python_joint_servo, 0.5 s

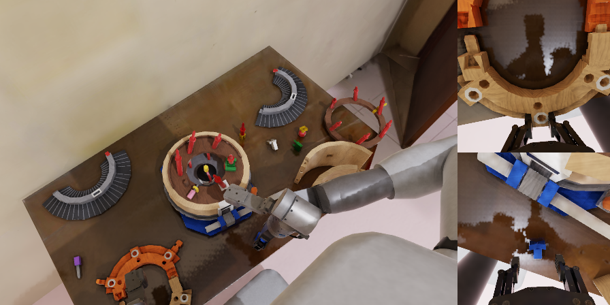R joints 22 56 -66 -125 110 41 -68, 244 -163 54, 17 7 -98, 33 -95 -1, 50. L joints -35 53 78 -116 -126 36 73, 229 170 21, 0 1 -100, -26 -97 0, 22. Camera 130 48 901, 37 -31 -88, -65 -76 0
right.servo_j([0.379, 0.979, -1.152, -2.189, 1.919, 0.719, -1.193])
right.gripper.move(0.050)
left.servo_j([-0.619, 0.920, 1.365, -2.028, -2.204, 0.632, 1.267])
left.gripper.move(0.022)

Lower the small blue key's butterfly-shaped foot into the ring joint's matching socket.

right.servo_j([0.382, 0.981, -1.155, -2.189, 1.919, 0.716, -1.192])
right.gripper.move(0.048)
left.servo_j([-0.651, 0.912, 1.402, -2.012, -2.205, 0.618, 1.247])
left.gripper.move(0.009)
